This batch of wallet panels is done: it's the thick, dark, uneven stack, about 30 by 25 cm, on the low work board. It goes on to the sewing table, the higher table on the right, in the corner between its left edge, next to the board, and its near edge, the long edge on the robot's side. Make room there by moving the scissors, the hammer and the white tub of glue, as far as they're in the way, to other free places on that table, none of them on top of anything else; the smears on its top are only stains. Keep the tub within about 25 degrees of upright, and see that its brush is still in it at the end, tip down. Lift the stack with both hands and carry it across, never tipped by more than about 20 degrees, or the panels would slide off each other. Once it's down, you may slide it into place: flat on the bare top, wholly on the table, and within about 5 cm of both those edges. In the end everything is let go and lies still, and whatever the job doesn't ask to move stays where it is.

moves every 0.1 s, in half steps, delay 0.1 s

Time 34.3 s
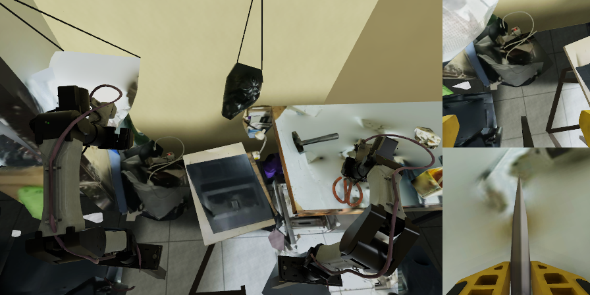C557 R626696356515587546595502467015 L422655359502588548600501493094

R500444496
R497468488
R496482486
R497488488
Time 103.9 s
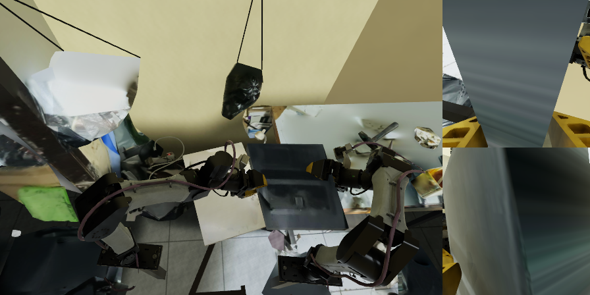C557 R584680343431558544566575506095 L541682332593537501536407501044

R544482491501504526500 L601412514515506465500
R540482491500504524500 L597412515515506465500
R526490486497502523500 L582428511512506468500
R515496484495502522500 L566444510510504469500
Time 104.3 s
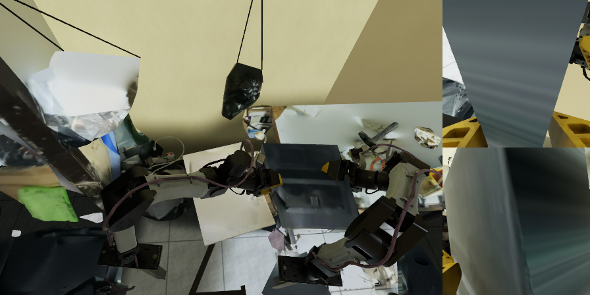C557 R597682344432556547566575505095 L554685334593537499537407500044

R495500480492500521500 L545458506509504472500
R486500480491500519500 L531468506508502474500
R482500480491502519500 L524476504506502480500
R480502480491502519500 L519488502505502482500
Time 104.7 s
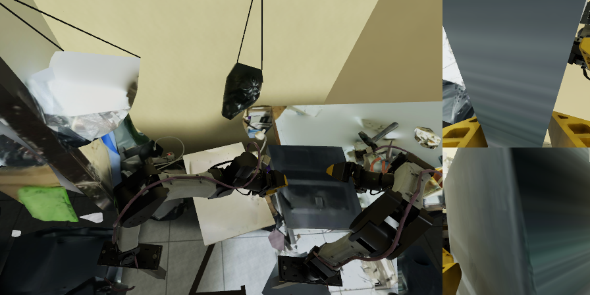C557 R601686345432558546567574506095 L558689335593536499536407500044

R480508480490504522500 L513500500502502486500
R479512479488504523500 L511512500501502488500
R481506478488504523500 L508510499500502491500
R484496479490504522500 L506504499500500491500
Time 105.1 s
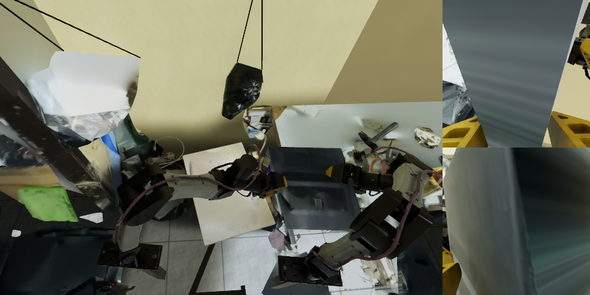C557 R602689344433560544569573506095 L559693335593536499536407500044

R489488481494504520500 L504500500499500494500
R495488480494504520500 L504502500
R505490478494504520500 L503506501498500496500
R512492479493504519500 L501512502497500499500
